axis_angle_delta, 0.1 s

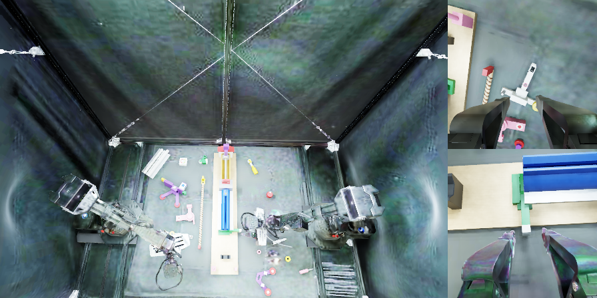R -26 -99 65, -2 70 -71, 100 2 -2, 29. L -108 188 121, -3 -12 -99, -27 96 -10, 33. Camera -208 17 1216, 45 -1 -89, 2 -100 2

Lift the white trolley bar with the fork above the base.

right position: 0.0 0.0 0.0; rotation: -0.30 -0.82 0.48 0.2; gripper: 3.0
left position: -0.2 0.2 -3.2; rotation: 0.30 -0.20 -0.93 10.3; gripper: 3.2
